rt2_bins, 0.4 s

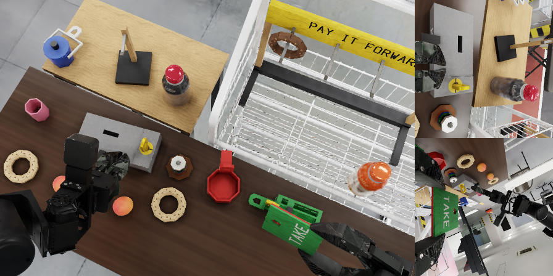R 306 -31 240, 11 99 -13, 41 7 91, 72. L 337 351 66, 67 7 -74, 12 -99 1, 6. Camera 190 89 985, 27 12 -96, 40 -92 0

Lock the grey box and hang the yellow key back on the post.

0 128 128 128 128 128 128 97 136 130 132 125 113 16 213
